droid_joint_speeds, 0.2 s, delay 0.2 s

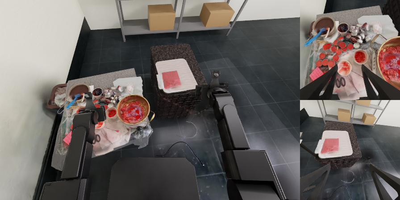R joints -5 10 0 -86 -1 1 34, 603 -280 210, 83 -9 -54, -1 -99 15, 99. L joints -7 -6 5 96 3 6 -52, 483 296 155, 59 16 -79, 17 -98 -7, 59. Torso joints 80. Base. Camera 219 24 730, 50 0 -87, 0 -100 0

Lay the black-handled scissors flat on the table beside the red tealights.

[0.00, 0.00, 0.00, 0.00, 0.00, 0.00, 0.00, 0.01, -0.17, 0.06, 0.12, 0.05, 0.08, 0.11, -0.18, 0.57, 0.000, 0.000, 0.000, 0.00]
